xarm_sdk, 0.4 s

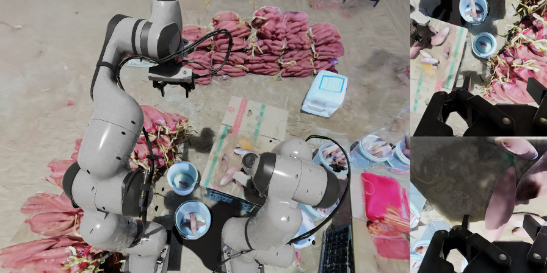R 400 -312 399, 26 -27 -93, 62 79 -5, 89. L 473 99 918, -8 0 -100, 0 100 0, 89. Camera -106 -26 1547, 54 0 -84, 4 -100 2
right.set_servo_cartesian([400.1, -312.0, 398.8, -176.8, 21.9, 143.1])
right.set_gripper_position(848)
left.set_servo_cartesian([472.9, 98.7, 918.1, -180.0, -4.8, 179.8])
left.set_gripper_position(850)

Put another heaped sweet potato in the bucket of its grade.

right.set_servo_cartesian([404.6, -293.0, 399.9, -180.0, 22.7, 140.9])
right.set_gripper_position(846)
left.set_servo_cartesian([472.9, 98.7, 918.2, -180.0, -4.8, 179.9])
